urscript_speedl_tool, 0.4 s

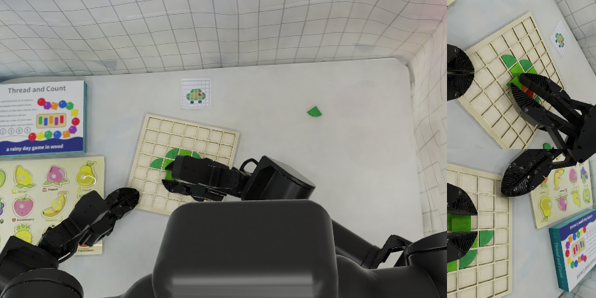R -118 1234 146, -68 72 16, 23 0 97, 21. L -204 1243 102, 54 70 47, 65 0 -76, 0. Camera 1264, 0 99 17, 100 0 0

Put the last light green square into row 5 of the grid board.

speedl(in_tool([0.005, -0.009, 0.027, 0.01, 0.01, 0.00]), a=5) # right
rq_move(221) # right
speedl(in_tool([0.000, 0.000, 0.000, 0.00, 0.00, 0.00]), a=5) # left
rq_move(255) # left
